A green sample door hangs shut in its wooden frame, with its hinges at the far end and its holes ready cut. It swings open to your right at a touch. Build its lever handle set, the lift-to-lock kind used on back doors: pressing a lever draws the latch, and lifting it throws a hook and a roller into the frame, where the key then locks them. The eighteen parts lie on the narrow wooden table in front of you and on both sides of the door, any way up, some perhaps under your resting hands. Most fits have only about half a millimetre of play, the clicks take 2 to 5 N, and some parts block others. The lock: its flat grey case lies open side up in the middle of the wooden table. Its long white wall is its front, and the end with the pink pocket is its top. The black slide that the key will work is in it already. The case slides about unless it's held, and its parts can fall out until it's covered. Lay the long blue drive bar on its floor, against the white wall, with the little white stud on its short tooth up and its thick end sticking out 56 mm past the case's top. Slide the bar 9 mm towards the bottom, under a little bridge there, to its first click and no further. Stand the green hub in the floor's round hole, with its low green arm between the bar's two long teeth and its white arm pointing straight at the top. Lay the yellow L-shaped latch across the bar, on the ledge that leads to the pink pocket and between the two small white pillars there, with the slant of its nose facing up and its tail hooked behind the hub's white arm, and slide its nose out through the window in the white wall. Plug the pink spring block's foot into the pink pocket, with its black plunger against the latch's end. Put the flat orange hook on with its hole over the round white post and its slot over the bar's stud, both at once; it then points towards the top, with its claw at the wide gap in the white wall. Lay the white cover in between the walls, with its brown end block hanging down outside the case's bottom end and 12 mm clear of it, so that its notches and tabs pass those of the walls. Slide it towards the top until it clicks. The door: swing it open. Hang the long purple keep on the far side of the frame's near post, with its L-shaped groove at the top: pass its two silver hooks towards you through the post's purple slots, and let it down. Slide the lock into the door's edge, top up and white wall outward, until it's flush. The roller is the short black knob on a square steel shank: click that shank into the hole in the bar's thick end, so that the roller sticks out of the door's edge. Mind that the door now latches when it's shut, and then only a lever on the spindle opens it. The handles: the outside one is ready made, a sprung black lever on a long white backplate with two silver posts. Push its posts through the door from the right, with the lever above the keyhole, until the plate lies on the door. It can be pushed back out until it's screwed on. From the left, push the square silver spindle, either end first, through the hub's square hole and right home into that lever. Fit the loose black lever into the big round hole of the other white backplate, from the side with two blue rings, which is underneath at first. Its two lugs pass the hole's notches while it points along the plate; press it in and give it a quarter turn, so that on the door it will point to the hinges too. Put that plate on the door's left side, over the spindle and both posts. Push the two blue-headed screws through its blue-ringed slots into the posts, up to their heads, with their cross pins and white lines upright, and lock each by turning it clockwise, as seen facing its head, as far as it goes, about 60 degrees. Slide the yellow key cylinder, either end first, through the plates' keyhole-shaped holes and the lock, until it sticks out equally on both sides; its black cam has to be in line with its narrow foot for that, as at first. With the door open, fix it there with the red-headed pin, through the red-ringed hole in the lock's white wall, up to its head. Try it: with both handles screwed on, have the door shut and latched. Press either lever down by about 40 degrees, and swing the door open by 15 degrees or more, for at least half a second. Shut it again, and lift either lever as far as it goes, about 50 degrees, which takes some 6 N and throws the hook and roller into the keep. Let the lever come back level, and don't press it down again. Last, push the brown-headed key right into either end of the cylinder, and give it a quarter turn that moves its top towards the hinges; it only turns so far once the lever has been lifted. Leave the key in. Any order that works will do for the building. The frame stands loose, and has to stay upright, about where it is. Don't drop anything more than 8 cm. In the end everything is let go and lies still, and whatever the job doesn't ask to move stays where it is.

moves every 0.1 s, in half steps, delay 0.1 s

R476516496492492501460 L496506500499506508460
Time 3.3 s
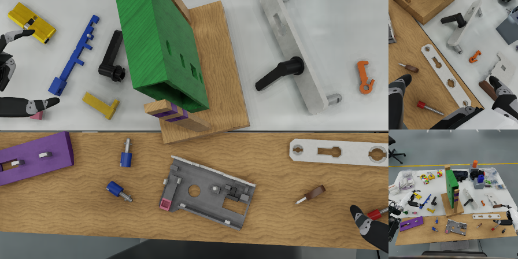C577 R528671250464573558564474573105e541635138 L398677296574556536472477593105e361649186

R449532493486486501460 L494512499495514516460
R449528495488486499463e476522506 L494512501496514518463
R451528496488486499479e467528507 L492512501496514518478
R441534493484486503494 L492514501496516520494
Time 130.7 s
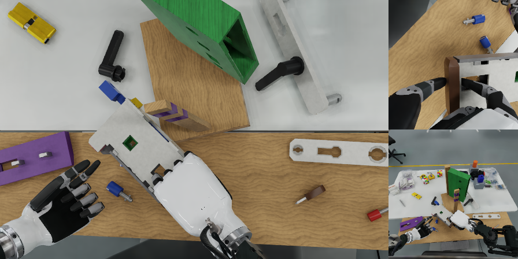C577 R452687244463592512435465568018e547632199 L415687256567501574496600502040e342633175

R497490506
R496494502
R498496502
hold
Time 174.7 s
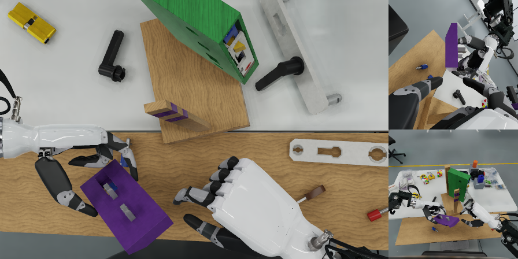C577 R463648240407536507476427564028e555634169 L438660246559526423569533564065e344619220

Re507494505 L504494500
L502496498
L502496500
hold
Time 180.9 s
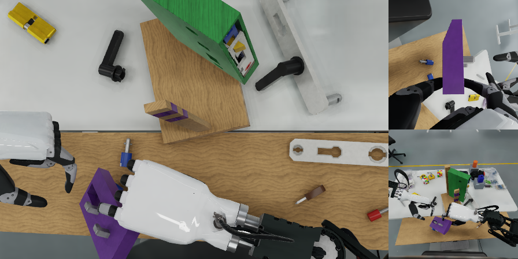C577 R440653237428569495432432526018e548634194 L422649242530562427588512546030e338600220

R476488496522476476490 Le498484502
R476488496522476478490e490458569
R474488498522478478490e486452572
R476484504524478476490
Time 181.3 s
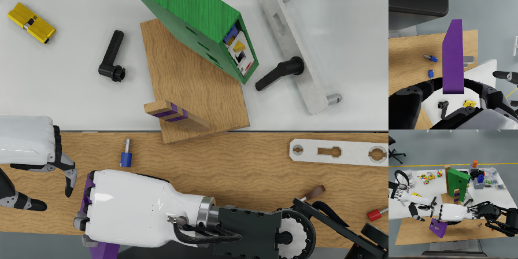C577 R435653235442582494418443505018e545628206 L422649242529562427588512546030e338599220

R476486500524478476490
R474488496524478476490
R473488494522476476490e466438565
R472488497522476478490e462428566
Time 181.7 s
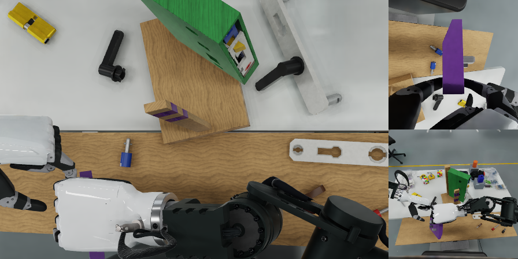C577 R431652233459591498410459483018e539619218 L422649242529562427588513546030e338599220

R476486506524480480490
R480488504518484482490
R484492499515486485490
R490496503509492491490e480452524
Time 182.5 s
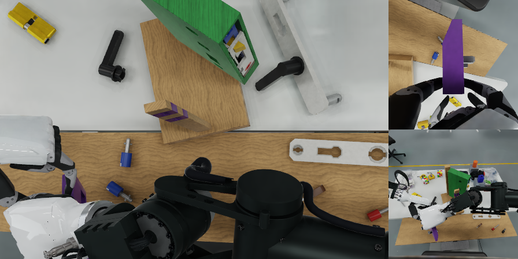C577 R425650232477597510410483461018e528601230 L422649242529562427588512546030e338597220

R490498501507494491490e475460512
R494498503e489470507
R497494510
R499498506
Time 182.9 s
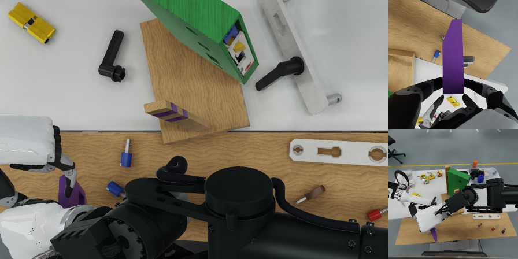C577 R424650232480597512410487457018e524596232 L422649242529562427588513546030e338597220

R500498504
R500498504
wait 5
L503508492
L505514484
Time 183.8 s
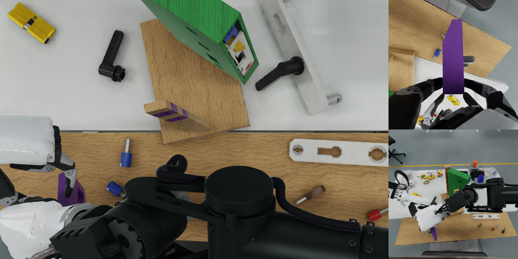C577 R424650232480597513410487458018e524596232 L422650241529562427588512546030e338597220

L505516484
L503512488
L503510490498500500500
L503512490
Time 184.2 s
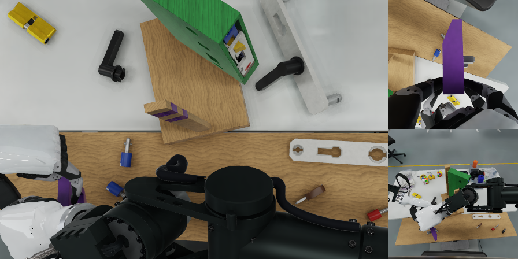C577 R424650232480597513410487458018e525596232 L423652238529561427588512546030e337598219

L503512490
L503510490
L501506494498500502487
L500506496498500502487
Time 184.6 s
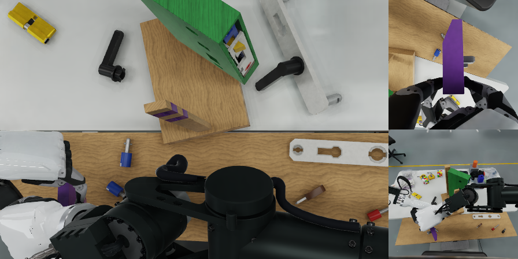C577 R424650232480597513410487458018e525596232 L423653237529561426588513546022e337598219

L500504498500500500482
L500504498500500500486
L500502498500500500487
L498502498500500502487
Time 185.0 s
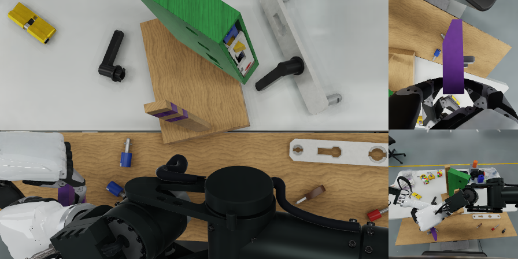C577 R424650232480597512410487458018e525596232 L424654236529561426588513546018e337599219

L498502500500500502487
hold
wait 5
R500500500500500500524
R500500500500500500524
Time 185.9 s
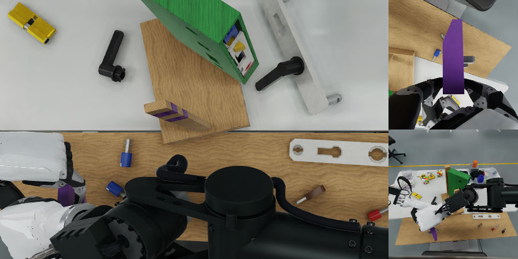C577 R424650232480597512410487458018e525596232 L423654236529561426588513546018e337599219

R500500500500500500513
R502502500500500500505 L504496500
L504496500
hold
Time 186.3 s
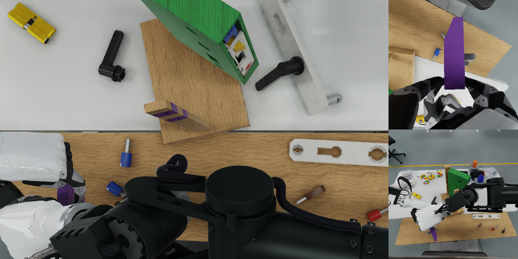C577 R424650233480597513410487458029e525596232 L423654236529561426588514546018e337599219

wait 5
R500498498
R500494498
R502486500
R504480500
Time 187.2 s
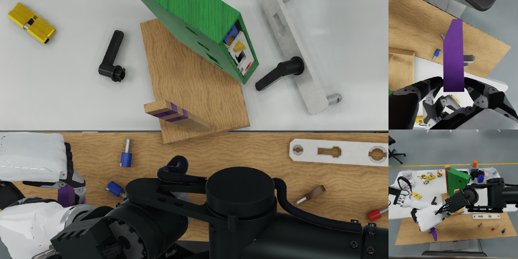C577 R424649232480597512410487458029e525595232 L423654236529561426588513546018e337599219

R508458495e508462499
R511436491e512448497
R516414495504500500490
R521406492502500500490
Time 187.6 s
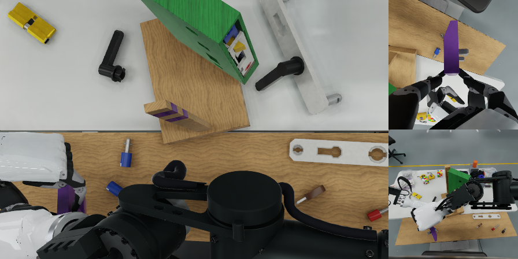C577 R426637230480597511410486458029e527589231 L423654236529561426588513546018e337599219

R514444497
R506486503
hold
hold
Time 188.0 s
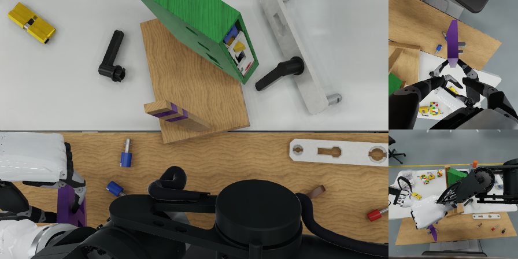C577 R428630230480597512410486458026e529584230 L423654236529561426588513546018e337599219

R500498500e498498500
R500498496498500500500e498500500
R497496492494502501500e500504500
R497496490488502503500e502508500
R495496486485504507500e506512499
R495494486483506508500e508516499
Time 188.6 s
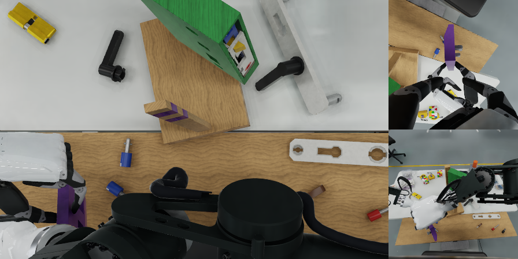C577 R427629227477597505410481461026e530585230 L423654236529561426588513546018e337599219

R496492482479506508500e510518497
R494488480475508510500e510522497
R494484480471508511500e512524497
R494482478469510511500e512528495
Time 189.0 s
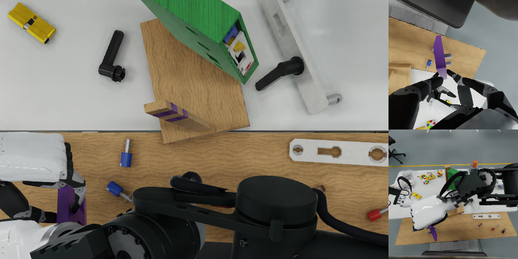C577 R426626223471595489410469470026e532589230 L423654236529561426588513546018e337599219

R492480483467512513500e514530495
R496478482463512513500e515532493
R497472486459512514500e517534490
R497470488457512514500e517536488
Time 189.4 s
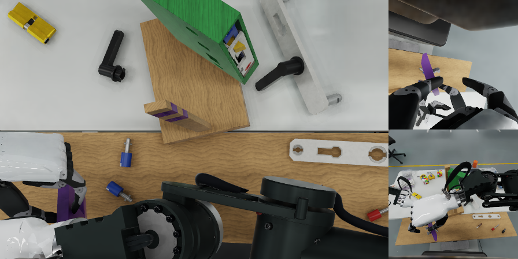C577 R425620219461586467412455487026e535595228 L423654236529561426588513546018e337599219

R497468494455516516500e517536486
R498466500453516516500e519538484
R502466502451516515500e518540482
R505464510449518515500e518542480
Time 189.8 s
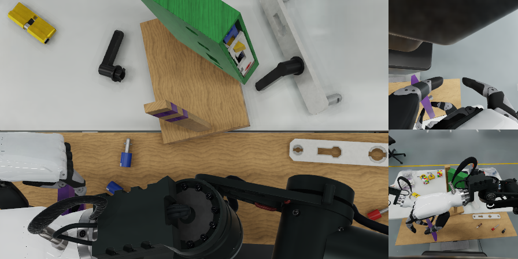C577 R424612218447565446418445514026e538602225 L423654236529561426588513546018e337599219

R507464515447516517500e520542476
R512466521443516517500e520542474
R515466529441518515500e520542472
R519470534441518515500e519542468
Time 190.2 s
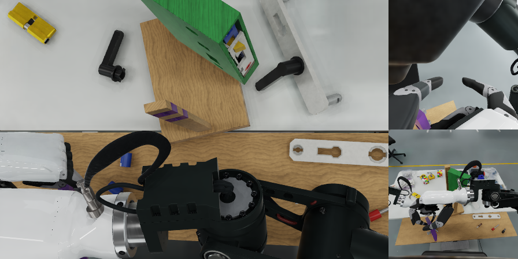C577 R426604222434532432428449546026e542610221 L423654236529561426588513546018e337599219

R524474538439516516500e519542466
R528480546437516516500e519542462
R531486549437516516500e518542460
R535492551435516516500e518540456
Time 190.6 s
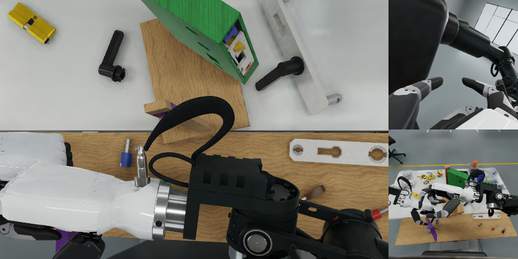C577 R432598231425492434439468573026e546618213 L423654236529561426588513546018e337599219

R541500552433514518500e518538454
R545508554433514518500e518536452
R547516556433512518500e516534450
R551524554434510520500e513532449
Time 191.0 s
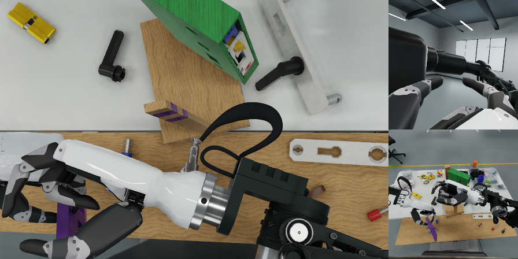C577 R441598243424454455449501586026e549626204 L423654236529561426588513546018e337599219

R555530553434510520500e513530445
R557538549432510522500e513526443
R558544543432508524500e513522443
R560550539434508524500e511520441
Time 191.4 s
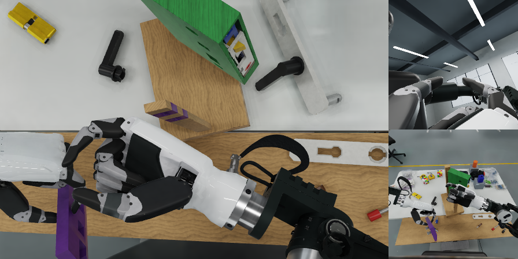C577 R452604253433427490450534580026e551631193 L423654236529561426588513546018e337599219

R561554535436508526500e508518439
R563558528436508530500e508514439
R562562522439508532500e506512439
R562564516441506532500e506508439
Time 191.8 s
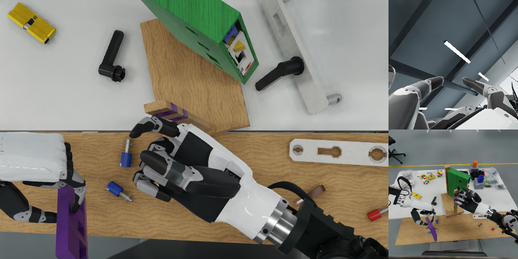C577 R465615260451418529444556561026e553634182 L423654236529561426588513546018e337599219

R563566512441506534500e506504439
R563566506445508533500e505502439
R562566500447508535500e503498440
R564566494447510537500e503496440
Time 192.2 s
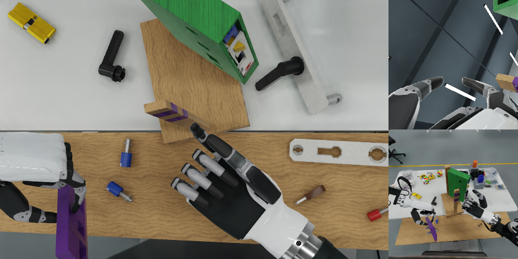C577 R478627262474427564430559540026e554634170 L423654236529561426588513546018e337599219

R563564490449512539500e503492442
R561564484453512538500e501490444
R561562482457512538500e499488446
R562562478457514538500e499484448
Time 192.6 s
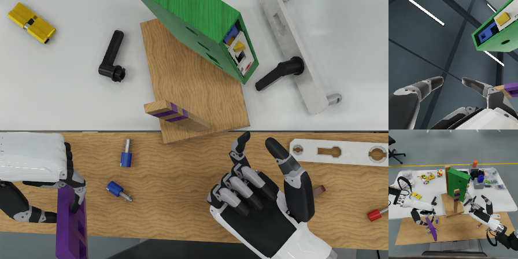C577 R491639260499449586416548527026e554632159 L423654236529561426588513546018e337599219

R562560474459516538500e499482450
R560558470463518537500e498482452
R560556470465520537500e498480454
R559552468467520535500e498478456
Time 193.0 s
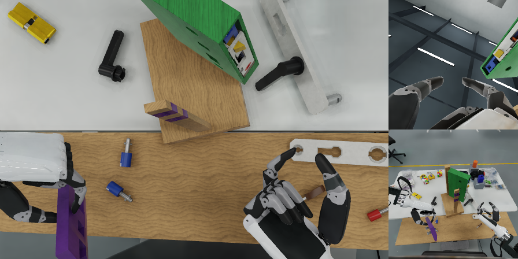C577 R504650255522478595409529528026e554629149 L423654236529561426588513546018e337599219

R557550465471520535500e496478458
R555550461473520533500e497476462
R555550461473522531500e497476464
R552546459475522530500e497476466
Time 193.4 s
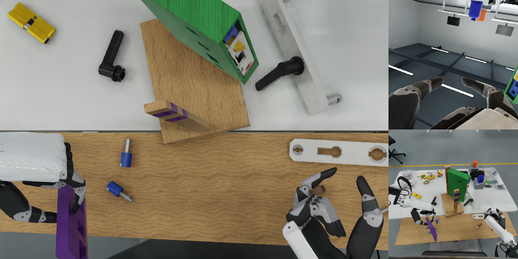C577 R516660248539505592409512539026e554624142 L423654236529561426588513546018e337599219

R551542459476522528500e497476468
R548540457478524526500e497476472
R546538458480522524500e496476474
R544534458482522522500e496478476
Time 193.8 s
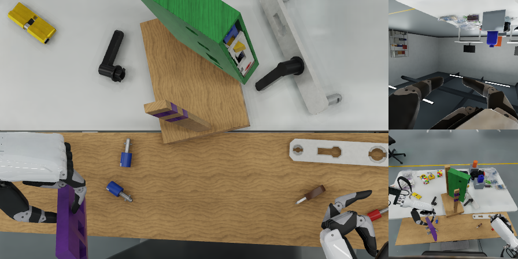C577 R526668240551528582415501553026e553620136 L423654236529561426588513546018e337599219

R540532458484522520500e496478478
R539530460486520517500e496480482
R537526461487520515500e497480484
R531524463489518515500e497482484
